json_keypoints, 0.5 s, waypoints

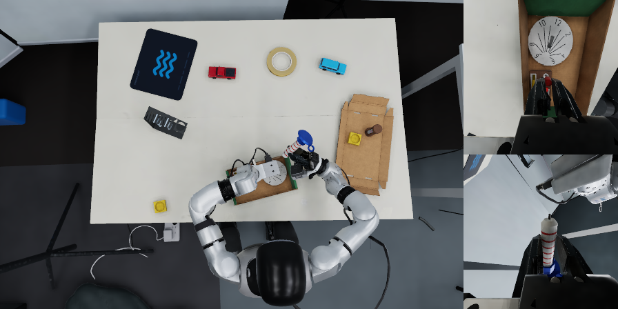R 337 -81 212, 41 83 39, -81 13 57, 22. L 275 18 74, 5 -27 -96, -97 -24 2, 10. Camera 224 109 1222, 11 0 -99, -4 -100 0
{"right": {"points": [288.1, -179.9, 166.0, 354.2, -83.5, 200.2, 320.3, -77.9, 224.2]}, "left": {"points": [268.4, 50.4, 189.4, 259.9, 14.2, 74.3, 289.4, 21.5, 73.9]}}

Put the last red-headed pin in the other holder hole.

{"right": {"points": [288.3, -179.8, 165.9, 345.6, -82.0, 206.5, 329.5, -79.3, 218.0]}, "left": {"points": [268.1, 48.9, 182.1, 264.6, 18.1, 65.7, 284.0, 22.9, 65.6]}}
